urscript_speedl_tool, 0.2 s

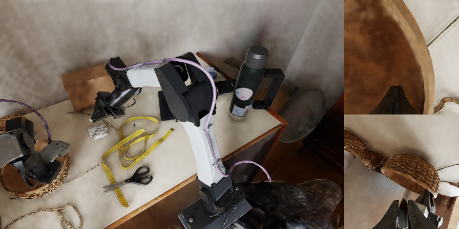R -262 568 497, -74 61 -27, 60 44 -67, 9. L -377 646 322, -3 98 19, 95 9 -30, 0. Camera 712, 0 74 67, 100 -1 0

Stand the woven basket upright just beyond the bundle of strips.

speedl(in_tool([0.000, -0.002, -0.002, 0.01, 0.02, 0.00]), a=5) # right
rq_move(255) # right
speedl(in_tool([0.005, -0.005, -0.009, -0.01, 0.05, -0.01]), a=5) # left
rq_move(255) # left
